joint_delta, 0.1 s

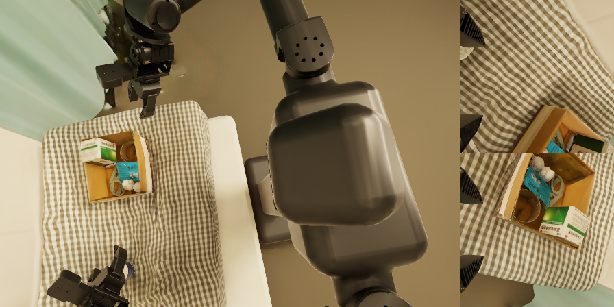R joints -82 -85 73 -119 -112 62 -23, 437 -325 228, 46 19 -87, 38 -93 0, 61. L joints -87 40 -87 -82 76 53 -14, 589 106 163, 31 -48 -82, -77 -63 8, 79. Camera 208 31 953, -4 -22 -97, -99 17 0

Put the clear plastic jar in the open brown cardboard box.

R500500500500500500500501 L503521502501427494435499
